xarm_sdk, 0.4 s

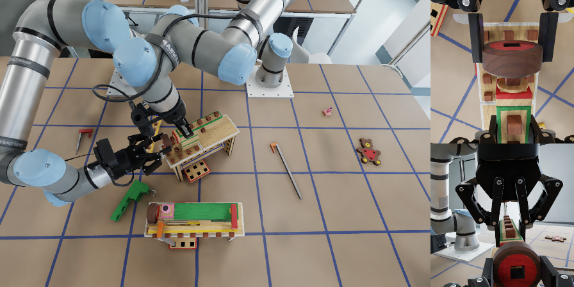R 550 -105 256, -51 86 0, 86 51 -1, 51. L 508 -37 265, -13 23 -96, -86 -51 0, 32. Camera 869 24 809, -50 5 -87, 2 100 4
right.set_servo_cartesian([550.1, -105.1, 255.5, -65.4, -89.4, 5.8])
right.set_gripper_position(497)
left.set_servo_cartesian([508.4, -37.2, 265.1, -179.9, 15.4, -59.4])
left.set_gripper_position(312)

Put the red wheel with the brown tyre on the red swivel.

right.set_servo_cartesian([548.1, -102.8, 256.4, -72.4, -89.5, 12.9])
right.set_gripper_position(110)
left.set_servo_cartesian([508.4, -37.5, 265.3, -179.9, 15.3, -59.4])
left.set_gripper_position(2)
